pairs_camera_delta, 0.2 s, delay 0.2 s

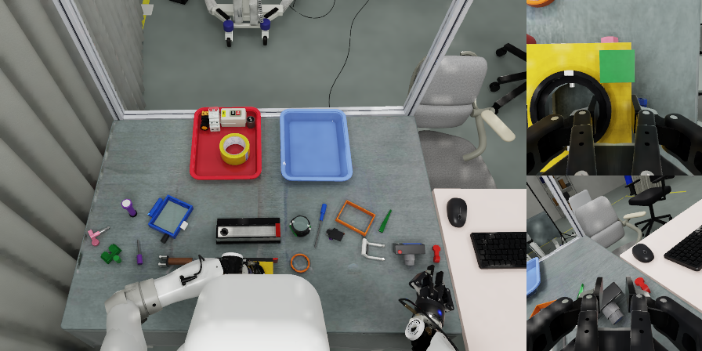R 484 274 1148, 40 -63 67, 80 60 8, 29. L -32 342 1229, 26 48 84, -2 87 -49, 35. Camera 1292, 0 -49 -87

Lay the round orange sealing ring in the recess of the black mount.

R: position x=-81 y=-6 z=+40 rotation rx=-8.9 ry=-7.2 rz=-24.2 grip=+49 | L: position x=-6 y=-9 z=-16 rotation rx=+0.1 ry=+0.0 rz=+0.0 grip=+14
